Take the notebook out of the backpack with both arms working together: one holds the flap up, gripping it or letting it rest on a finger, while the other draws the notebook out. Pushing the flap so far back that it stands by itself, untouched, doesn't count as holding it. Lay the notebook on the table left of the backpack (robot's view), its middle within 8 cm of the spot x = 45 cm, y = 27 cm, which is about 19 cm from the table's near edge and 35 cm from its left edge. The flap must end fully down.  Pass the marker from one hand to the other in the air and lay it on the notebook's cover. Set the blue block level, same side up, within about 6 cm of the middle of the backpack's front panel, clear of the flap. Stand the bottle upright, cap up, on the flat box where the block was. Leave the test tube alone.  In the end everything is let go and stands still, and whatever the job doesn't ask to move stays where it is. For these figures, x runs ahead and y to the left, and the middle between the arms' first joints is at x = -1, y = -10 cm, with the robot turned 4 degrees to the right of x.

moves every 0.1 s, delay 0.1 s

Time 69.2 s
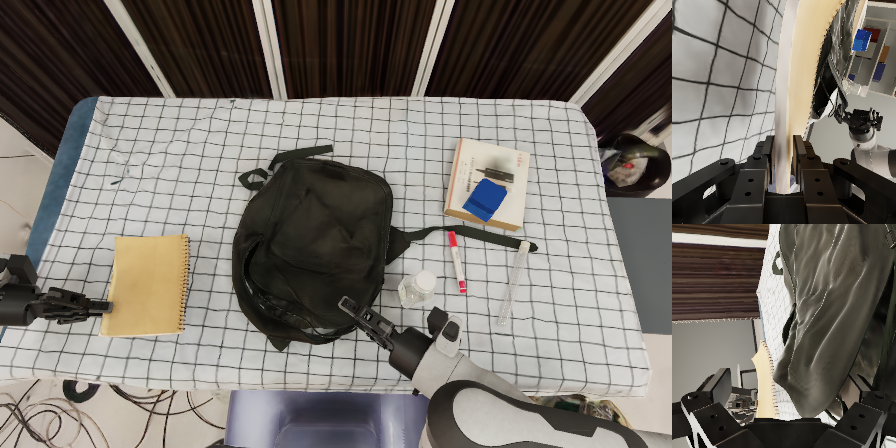C569 R503677277423529557523596482085e632633195 L386685279592540501539410522014e389568231

R505515494 L493535503505499500490
R512509491 L502527502
R518503487e507484469 L500517502
R522496484500499497500e508464470 L497508501
R521495484499497495500 L498508500
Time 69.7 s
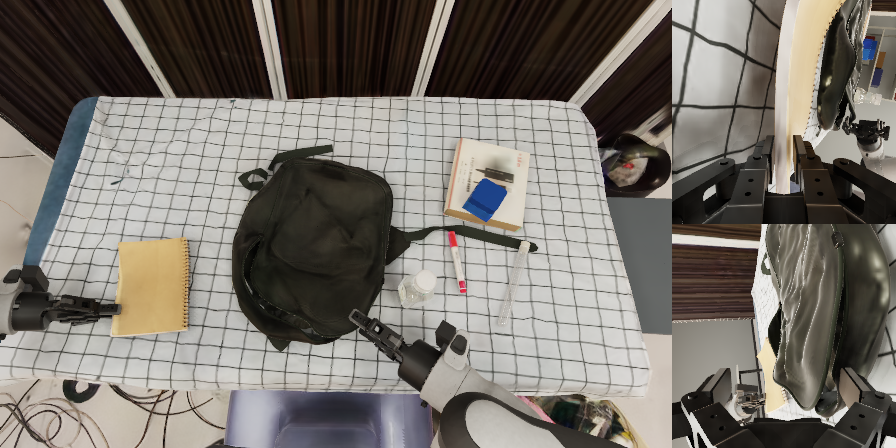C569 R508682272423529557524596483085e633632186 L383699281592539505538409517014e383578236

R518490490495492487500 L501506500500501502527
R511493497496493489500 L501501501500501503527
R502495498497495492500e490440523 L500498501500501502527
R497498500498498498500 L501499499500500500518
L499502498500500500509
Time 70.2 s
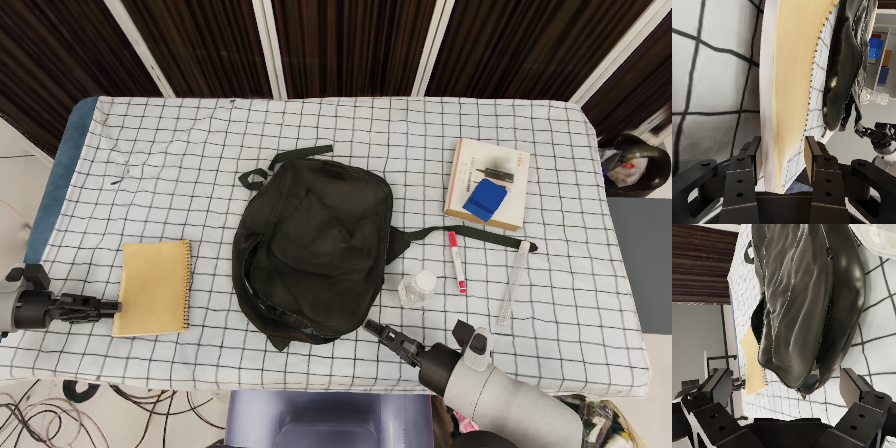C569 R514679269424542549538591481085e632602186 L384700281591541504540410516037e383578236

R503501500
hold
hold
hold
hold
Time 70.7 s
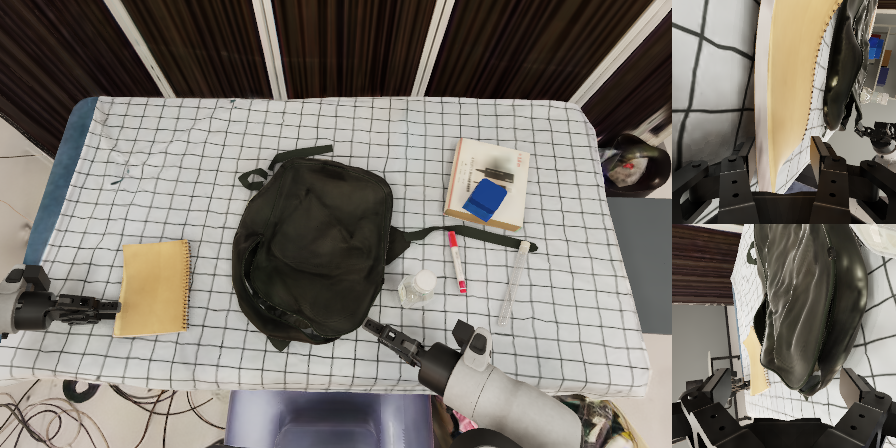C569 R514679269423541550537591482085e633604185 L383700281591541504540410516041e383578236

hold
hold
R502496501499499498500 L504499501498503507500
R503491502497497496500 L507498502497505514500
R505481504495493491500 L509496503498505514500
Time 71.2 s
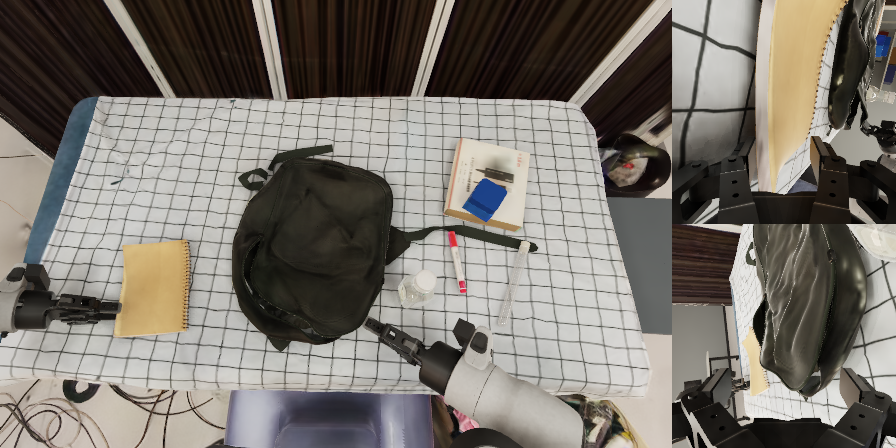C569 R515678269424543549538590481085e631601184 L384701281588547501546413516041e384577236

R506474505493490488500 L508496500499503508500
R509472506492489486500 L501502496
R510472507492489487500 L499501498
R512475508493490488500
R513477508493489488500
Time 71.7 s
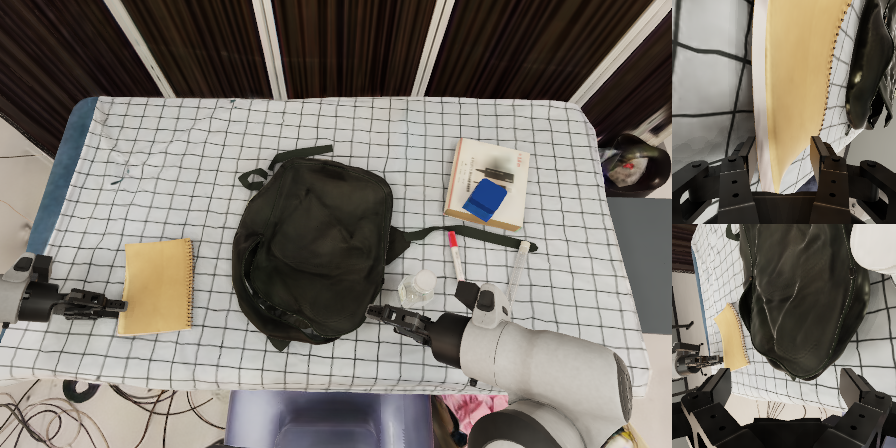C569 R518667272428562531559578480085e621577175 L386700281583556497556419516041e391571236

R518481510494490487500
R523482514495491486500
R541489520497491483460
R553494523498490481460
R563497527498490480460
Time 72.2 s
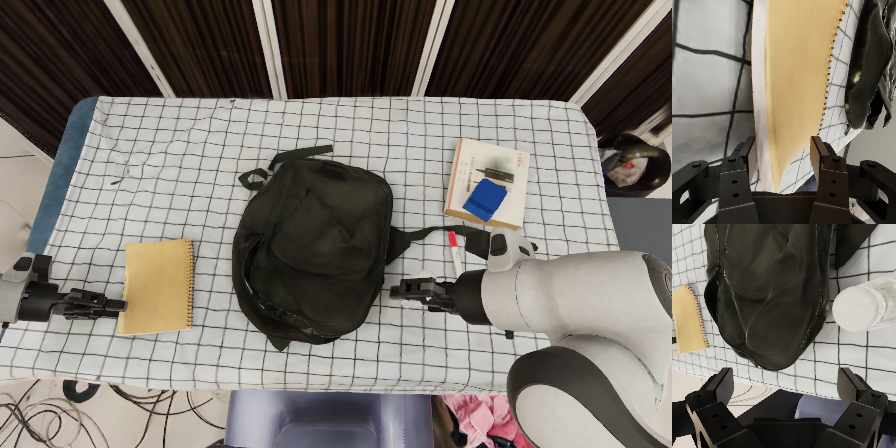C569 R533657280446583510582555488077e613567172 L386700281583556497556419516041e391571236

R562498527498490480467
R558507528498489479476
R555515528498489478485
R541536523499492485493
R530552520499496493500
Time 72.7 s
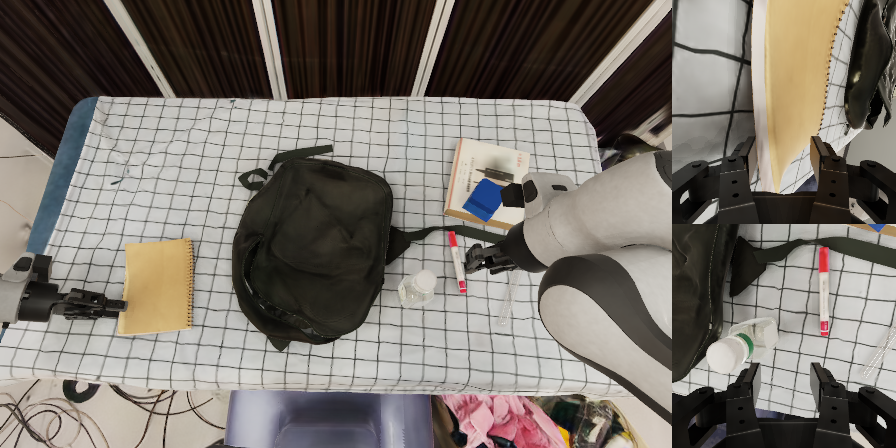C569 R564661293480598500598520503040e603558184 L386700281583556497556419516041e391570236

R518561514500498498500e510516538
R513556512500498497500e513520535
R504537509
R504524506
R504508504
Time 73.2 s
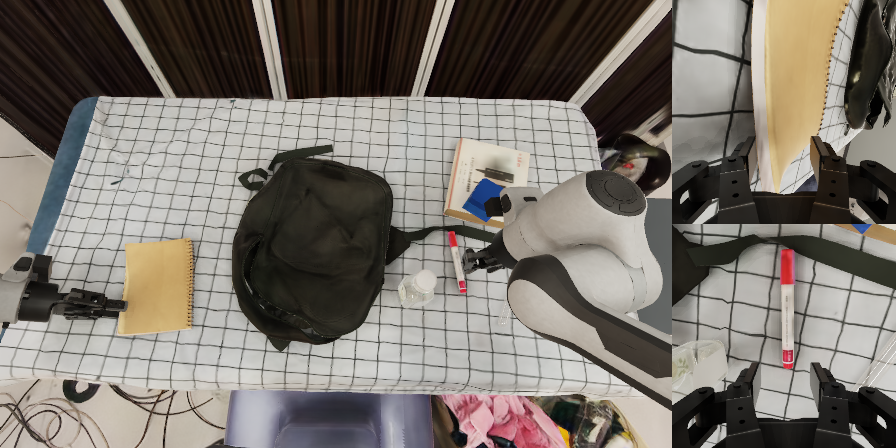C569 R571685299486599498599514507040e604563200 L386700281583556497556419516041e391570236

R503504501
hold
hold
hold
hold
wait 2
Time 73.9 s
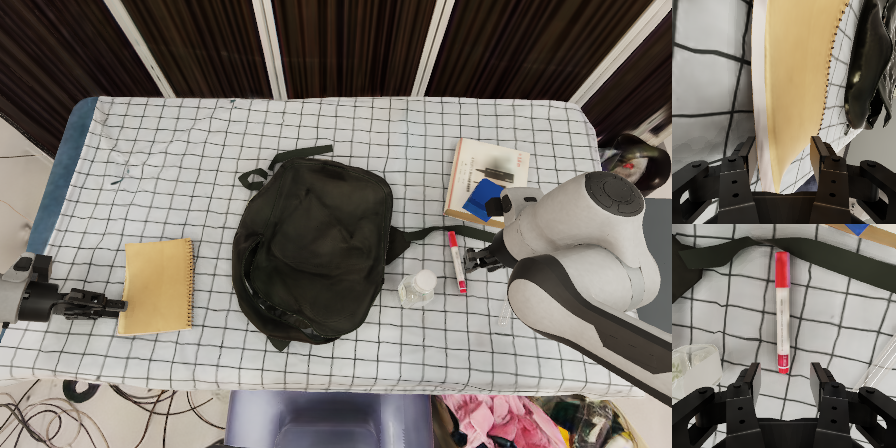C569 R572686299486599499599514507040e604564202 L386700281583556497556419516041e391571236

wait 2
R498508500 L494500500
R496516500 L488500500
R493532500501499500500 L481500500
R493542500 L479500500
R494537500 L483489500
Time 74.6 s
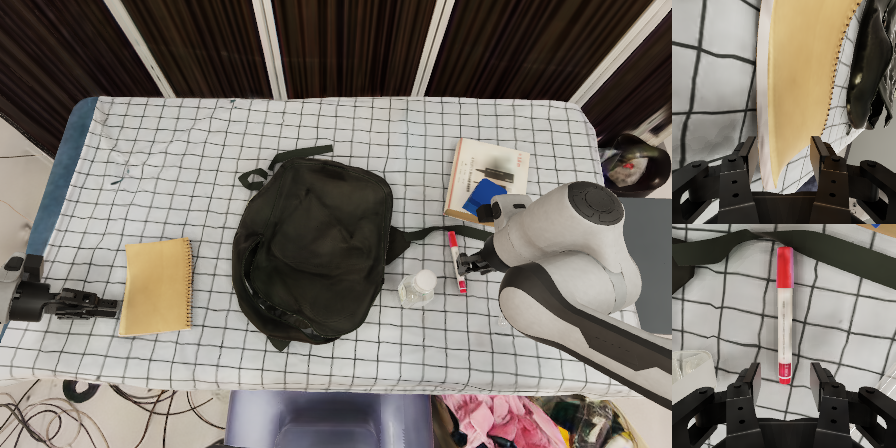C569 R570696299486599499599514508040e606567206 L381700282582557498556419516041e390571235

R497525502 L487476500
R501512503 L491457499
R500510501 L492446499
R499506500500500500460 L495457498
R501501501500500499460 L497475497
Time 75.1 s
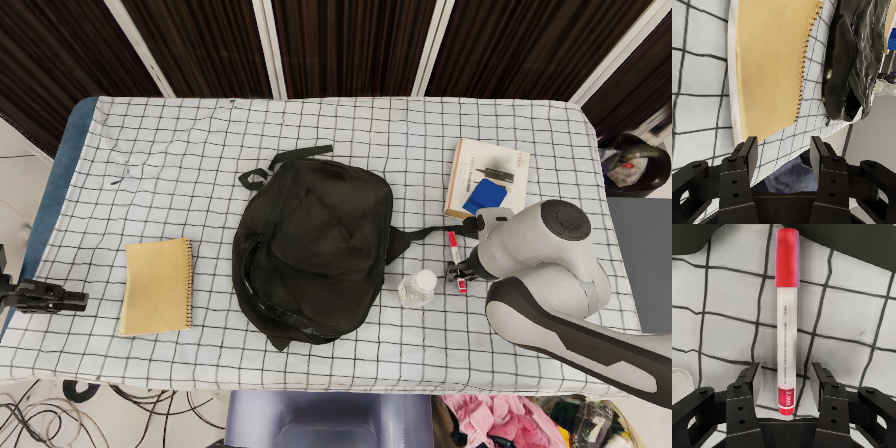C569 R568706299486599499599514508040e607573212 L375684282583556497556419515041e391566230

R499500500500500500463 L500496497
R496500500500500501472e503503500
R497500499500500501481
R499500499500500500486
R500500499500500500486
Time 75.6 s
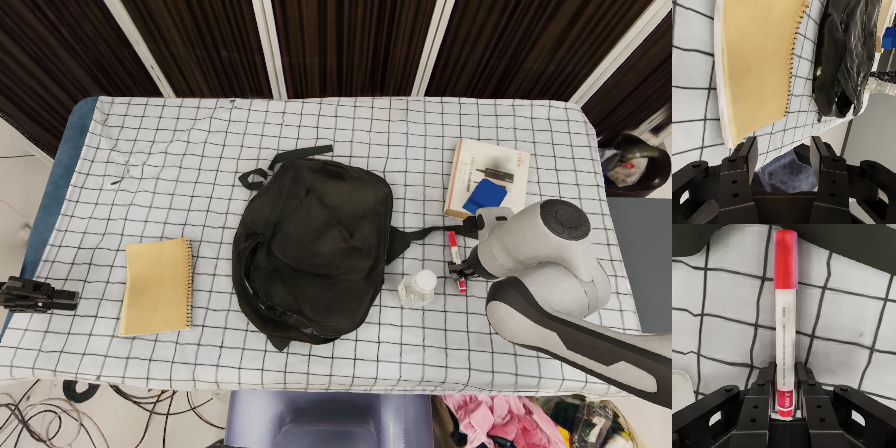C569 R568707299486599499599514508014e608574212 L375677282583556497556419515041e393563228

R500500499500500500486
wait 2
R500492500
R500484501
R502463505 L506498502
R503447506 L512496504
